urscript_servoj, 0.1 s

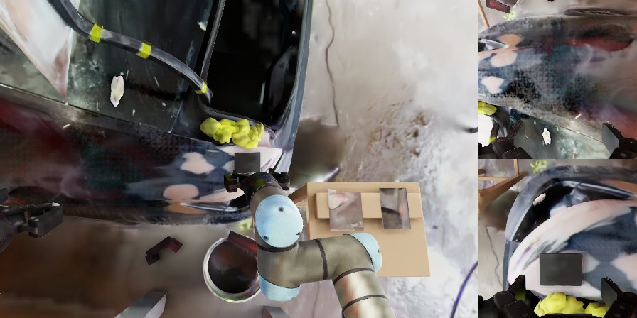R joints 105 -86 119 -150 -90 6, 516 -27 1141, 44 12 -89, -18 98 5, 85. L joints 72 -127 112 -104 -82 -15, 375 358 1380, 50 0 -87, -1 100 -1, 87. Camera 339 38 2003, 23 -3 -97, 12 -99 6
servoj([1.8279, -1.5088, 2.0731, -2.6216, -1.5728, 0.1026]) # right
rq_move(7) # right
servoj([1.2639, -2.2178, 1.9497, -1.8165, -1.4340, -0.2691]) # left
rq_move(1) # left

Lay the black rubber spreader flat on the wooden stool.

servoj([1.8265, -1.4523, 2.0683, -2.6750, -1.5725, 0.1039]) # right
rq_move(9) # right
